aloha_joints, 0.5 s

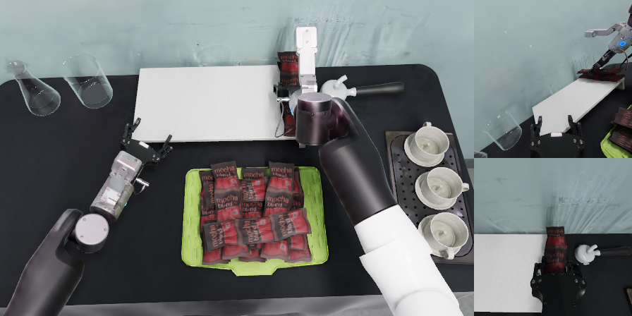R joints 50 5 -35 -54 48 41 -31, 699 -101 110, 76 3 -65, 4 -100 -1, 56. L joints -11 35 27 -82 -15 -6 1, 571 219 111, 94 -32 -12, -34 -87 -36, 69. Camera 149 1 862, 43 3 -90, 3 -100 -2
[-0.195, 0.606, 0.466, -1.430, -0.257, -0.112, 0.015, 1.00, 0.878, 0.090, -0.608, -0.944, 0.846, 0.718, -0.548, 0.81]

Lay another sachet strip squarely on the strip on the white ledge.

[-0.195, 0.606, 0.466, -1.430, -0.257, -0.112, 0.015, 1.00, 0.869, 0.089, -0.622, -0.914, 0.835, 0.694, -0.532, 1.00]
